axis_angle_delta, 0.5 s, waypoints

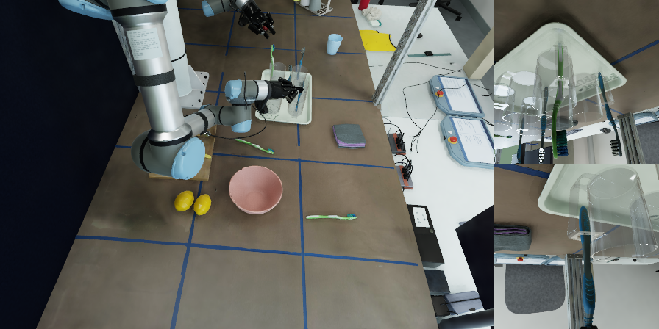R 568 -174 187, 87 41 -28, -40 91 8, 6. L 435 187 214, 68 -57 -47, 67 74 7, 42. Camera 403 -1121 985, -3 57 -82, 100 7 1

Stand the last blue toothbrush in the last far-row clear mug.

right position: 0.0 0.1 -2.3; gripper: 0.0
left rotation: 0.42 0.11 0.90 0.1; gripper: 4.2
